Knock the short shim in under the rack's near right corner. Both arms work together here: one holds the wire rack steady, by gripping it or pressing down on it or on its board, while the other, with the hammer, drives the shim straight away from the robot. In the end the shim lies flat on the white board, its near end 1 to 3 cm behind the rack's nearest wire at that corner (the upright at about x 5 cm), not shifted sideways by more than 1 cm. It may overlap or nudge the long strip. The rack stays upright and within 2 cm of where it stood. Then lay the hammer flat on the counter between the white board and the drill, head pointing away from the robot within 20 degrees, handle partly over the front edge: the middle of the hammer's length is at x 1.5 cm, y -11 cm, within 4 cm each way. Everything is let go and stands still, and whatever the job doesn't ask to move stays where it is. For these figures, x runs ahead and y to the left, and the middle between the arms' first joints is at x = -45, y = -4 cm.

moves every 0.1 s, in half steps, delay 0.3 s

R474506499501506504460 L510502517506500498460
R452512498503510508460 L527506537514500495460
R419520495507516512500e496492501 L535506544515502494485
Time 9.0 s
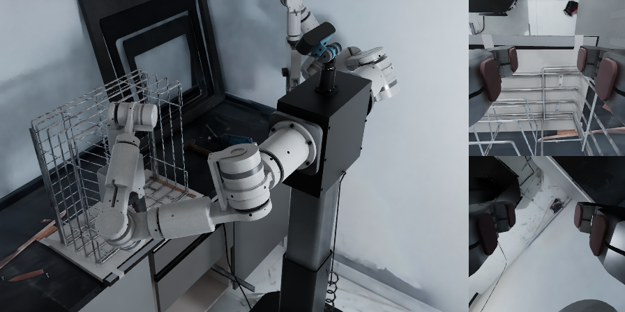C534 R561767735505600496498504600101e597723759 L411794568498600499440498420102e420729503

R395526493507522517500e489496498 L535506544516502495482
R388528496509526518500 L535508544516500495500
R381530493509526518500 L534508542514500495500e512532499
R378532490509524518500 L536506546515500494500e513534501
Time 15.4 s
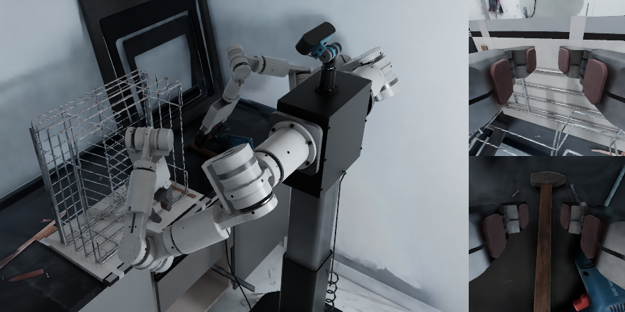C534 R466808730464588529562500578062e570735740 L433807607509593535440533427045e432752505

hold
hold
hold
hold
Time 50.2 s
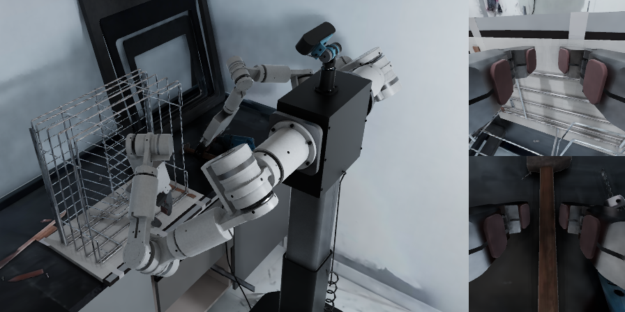C534 R464820723460588526553500585028e573739741 L433813608509593535440533427045e435756504

hold
hold
hold
hold
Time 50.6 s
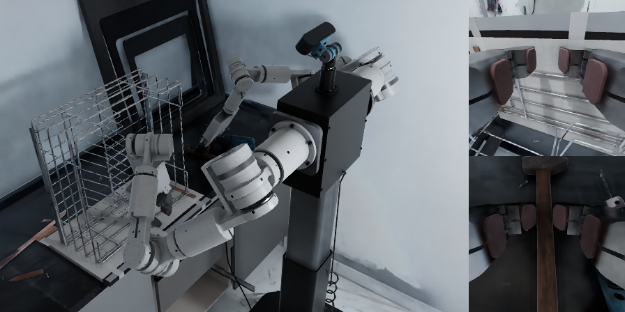C534 R464820723460588526553500585023e573739741 L433813608509593535440533427045e435756504

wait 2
R498500501
hold
R492498503500500500496
R487498502
R479500505500502500500
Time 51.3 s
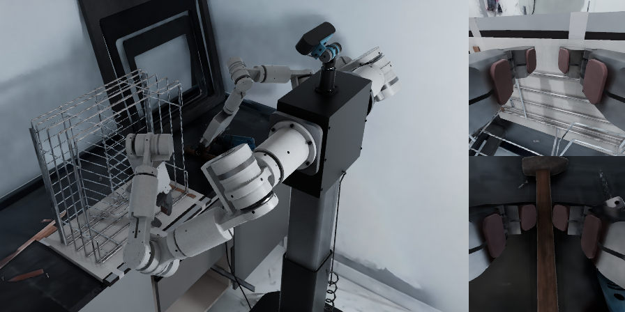C534 R464820723460588526554500584023e573739740 L433813608509593535440533427045e435756504

R469498505500504500500
R469498505
R472498506500504500500
R482498506
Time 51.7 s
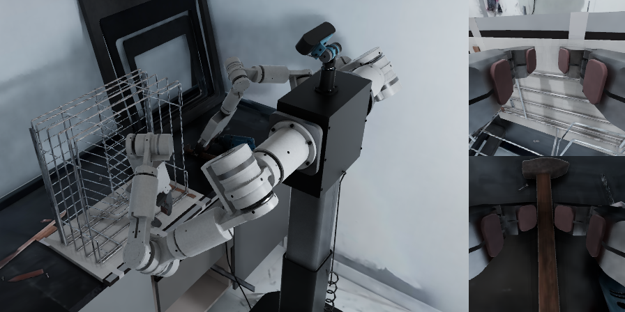C534 R460820725461588526555500584018e571738739 L433813608509593535440533427045e435756504

R488498501
R496500501500500500520
R498502501500500500520
R503500498500500500530e499490506
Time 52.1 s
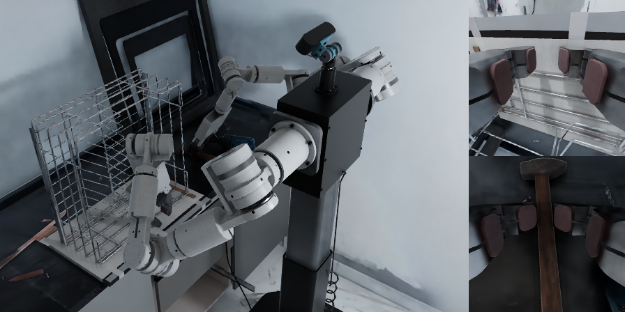C534 R456820725461588527557500582018e567737737 L433813608509593535440533427045e435756504

R510500493500500500524e500490507
R506500498500500500507
hold
hold
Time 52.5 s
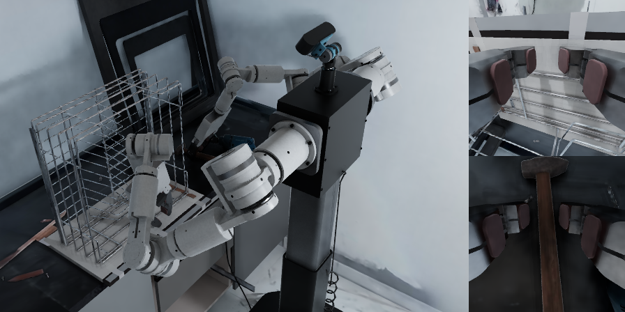C534 R457820725461588527557500583062e567736737 L433813608509593535440533427045e435756504

hold
hold
hold
hold
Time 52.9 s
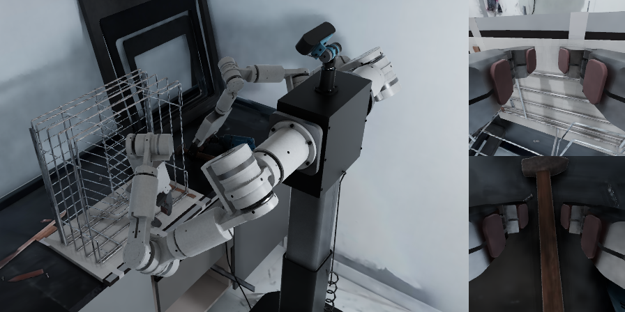C534 R457820724461588527556500583061e567736737 L433813608509593535440533427045e435756504

hold
hold
hold
hold
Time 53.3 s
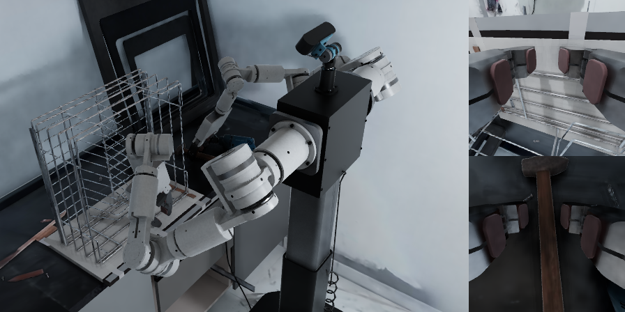C534 R457820724461588527556500583061e567736737 L433813608509593535440533427045e435756504

hold
hold
hold
hold
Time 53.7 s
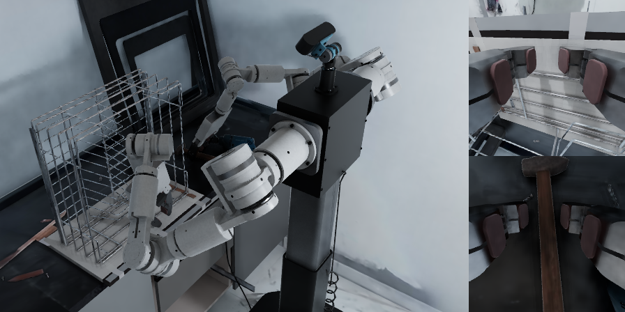C534 R457820724461588527556500583061e567736737 L433813608509593535440533427045e435756504

hold
hold
hold
hold
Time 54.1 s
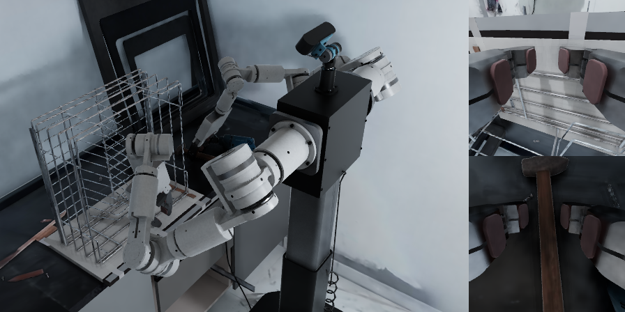C534 R457820724461588527556500583061e567736737 L433813608509593535440533427045e435756504

hold
hold
hold
hold
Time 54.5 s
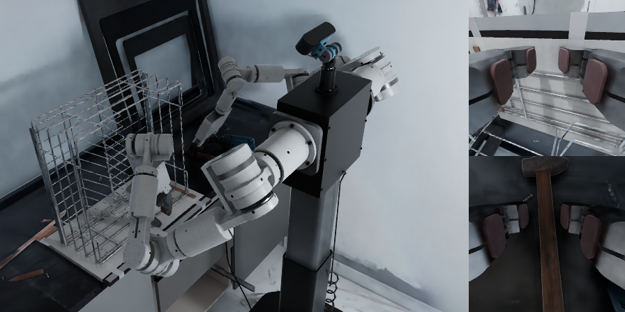C534 R457820724461588527556500583061e567736737 L433813608509593535440533427045e435756504

hold
hold
hold
hold
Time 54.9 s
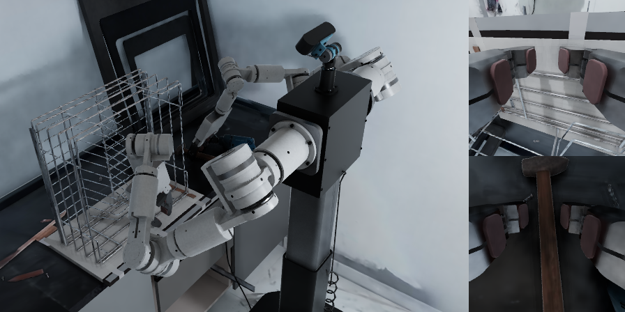C534 R457820724461588527556500583061e567736737 L433813608509593535440533427045e435756504

hold
hold
hold
hold
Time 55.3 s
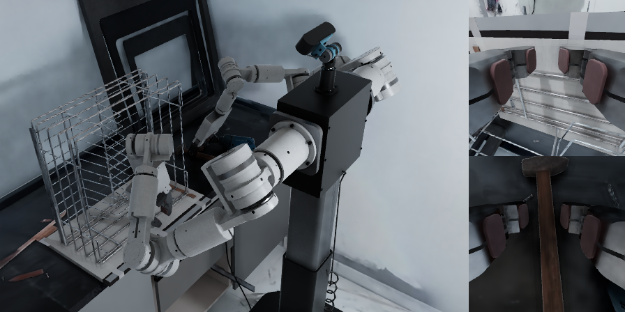C534 R457820724461588527556500583061e567736737 L433813608509593535440533427045e435756504

hold
hold
hold
hold
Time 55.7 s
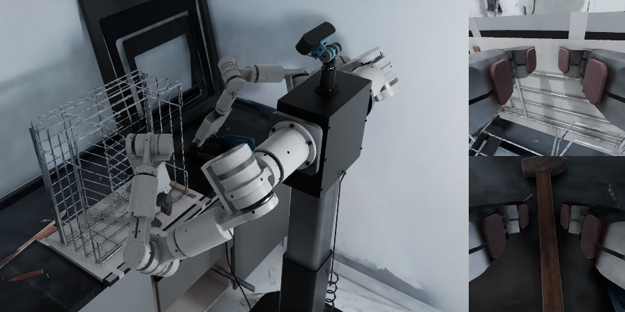C534 R457820724461588527556500583061e567736737 L433813608509593535440533427045e435756504

hold
hold
hold
hold
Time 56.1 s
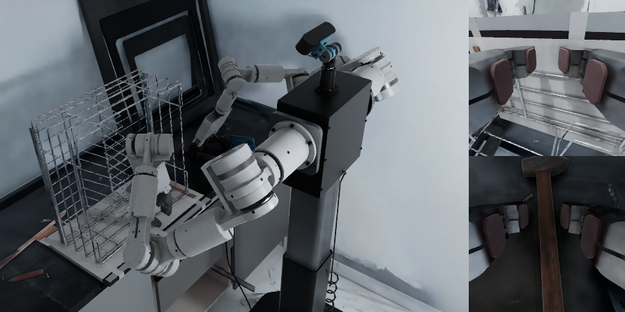C534 R457820724461588527556500583061e567736737 L433813608509593535440533427045e435756504

hold
hold
hold
hold
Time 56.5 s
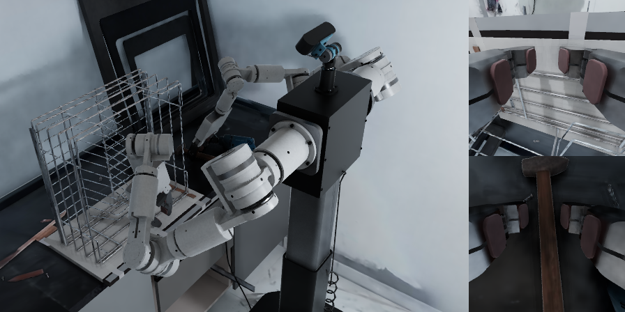C534 R457820724461588527556500583061e567736737 L433813608509593535440533427045e435756504

hold
hold
hold
hold
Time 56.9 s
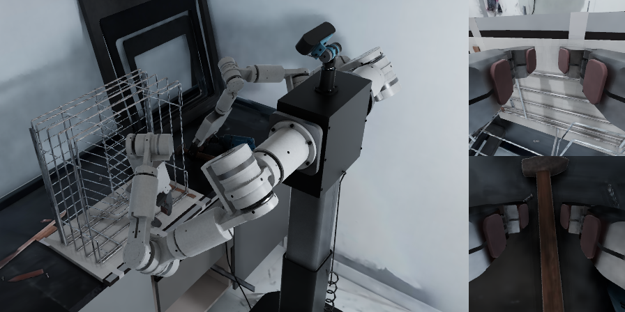C534 R457820724461588527556500583061e567736737 L433813608509593535440533427045e435756504

hold
hold
hold
hold
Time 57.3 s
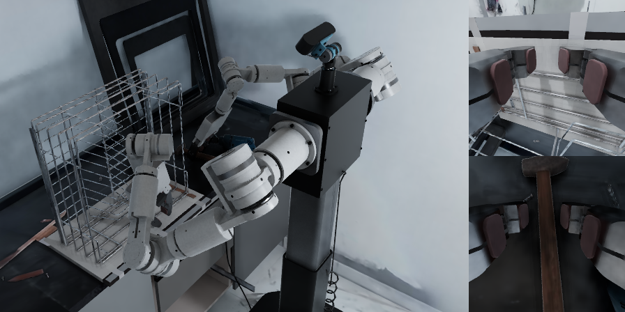C534 R457820724461588527556500583061e567736737 L433813608509593535440533427045e435756504

hold
hold
hold
hold
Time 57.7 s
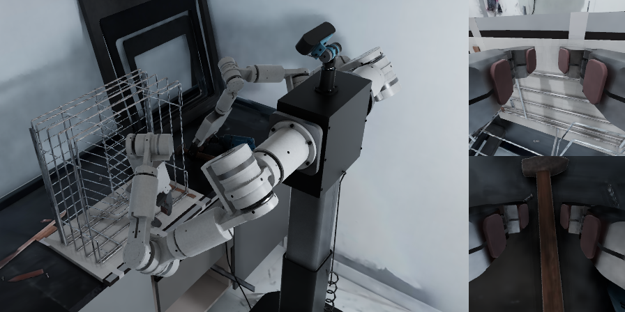C534 R457820724461588527556500583061e567736737 L433813608509593535440533427045e435756504

R509498496500492500500
R516496491500482500500
R514500495500488500500
R509504498
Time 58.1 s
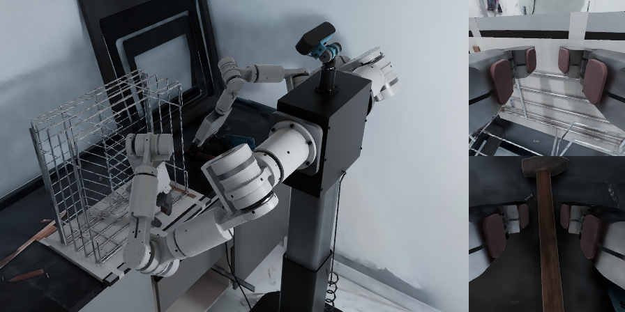C534 R457820724461588526555500583061e568736738 L433813608509593535440533427045e435756504

R503504500
hold
Re498508494
Re497508492
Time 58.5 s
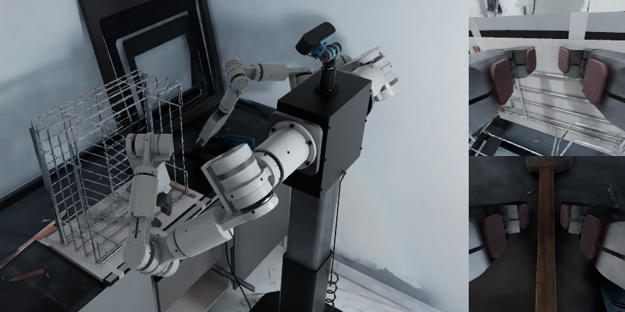C534 R459820723459588523550500587061e571736741 L433813608509593535440533427045e435756504

hold
hold
hold
hold
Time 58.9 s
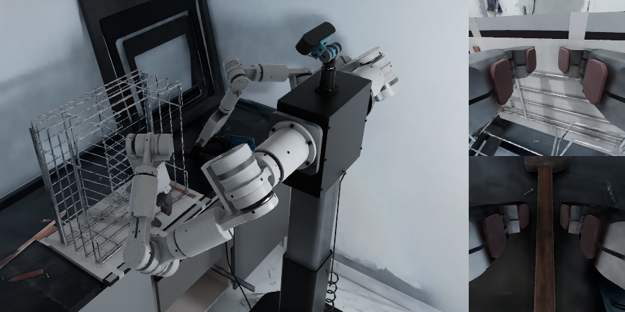C534 R459820724459588524550500587061e572737740 L433813608509593535440533427045e435756504

hold
hold
hold
hold
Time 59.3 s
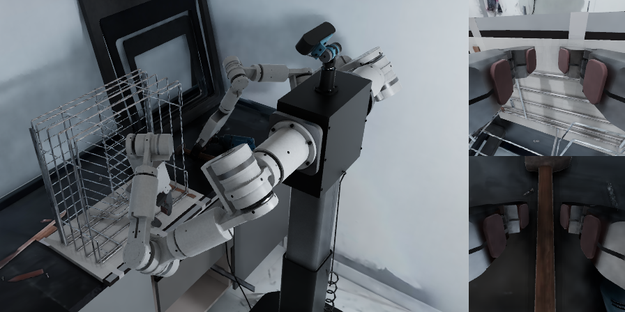C534 R459820723459588523550500587061e572737740 L433813608509593535440533427045e435756504

hold
hold
hold
hold
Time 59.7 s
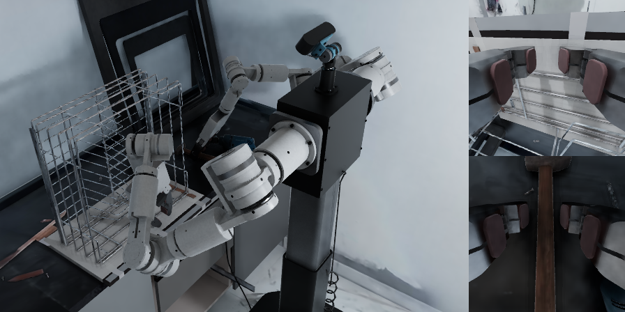C534 R459820723459588523550500587061e572737740 L433813608509593535440533427045e435756504

hold
hold
hold
hold
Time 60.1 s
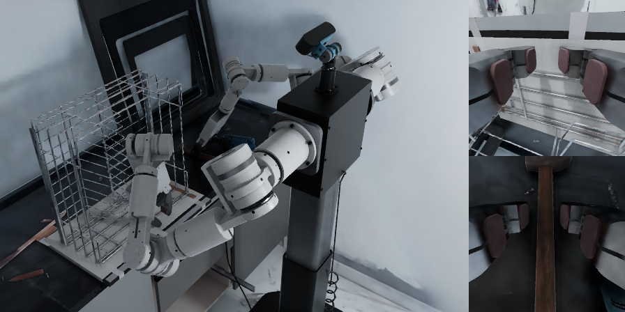C534 R459820723459588523550500587061e572737740 L433813608509593535440533427045e435756504

hold
hold
hold
hold
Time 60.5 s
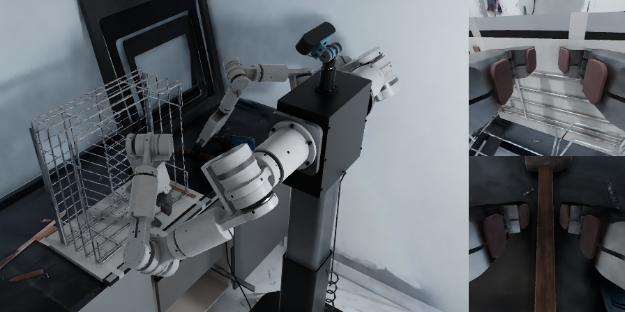C534 R459820723459588523550500587061e572737740 L433813608509593535440533427045e435756504

hold
hold
hold
hold
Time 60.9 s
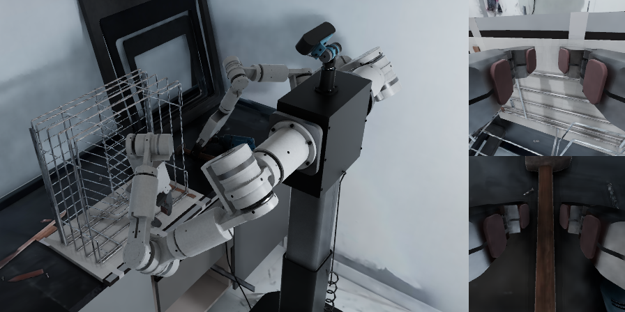C534 R459820723459588523550500587061e572737740 L433813608509593535440533427045e435756504

hold
hold
hold
hold
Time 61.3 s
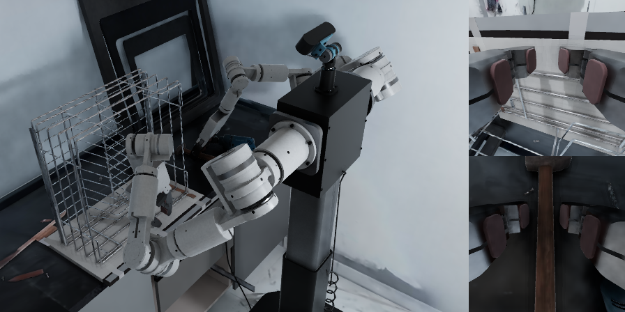C534 R459820723459588523550500587061e572737740 L433813608509593535440533427045e435756504

hold
hold
hold
hold
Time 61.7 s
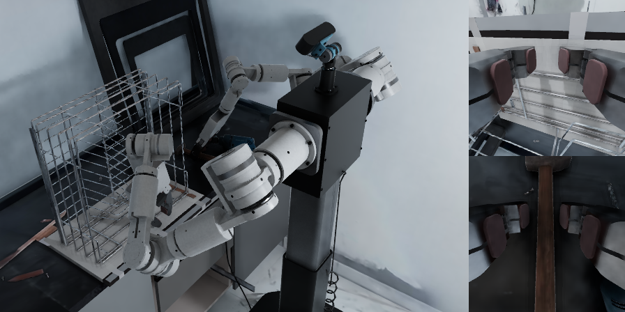C534 R459820723459588523550500587061e572737740 L433813608509593535440533427045e435756504

hold
hold
hold
hold
